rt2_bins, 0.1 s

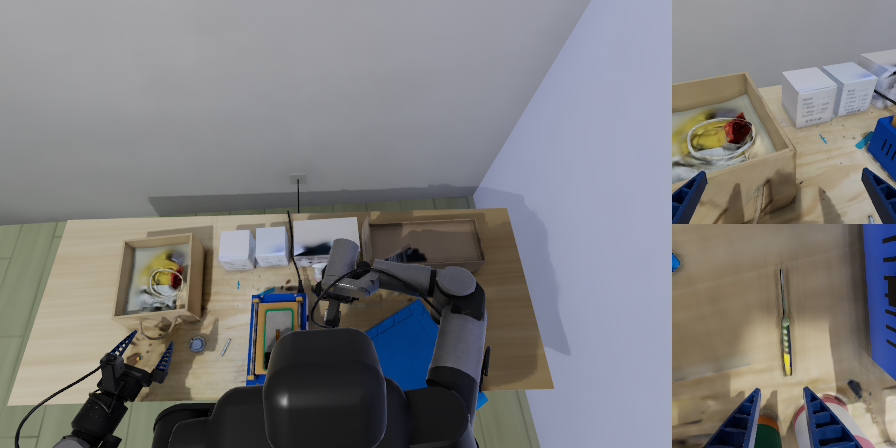R 352 -60 76, -1 4 -100, 20 98 4, 29. L 242 421 196, 91 -34 -25, -34 -94 3, 101. Camera 32 -46 1205, 45 -3 -89, -7 -100 -1

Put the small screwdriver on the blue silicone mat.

0 128 130 127 126 128 130 184 128 128 128 128 128 128 0
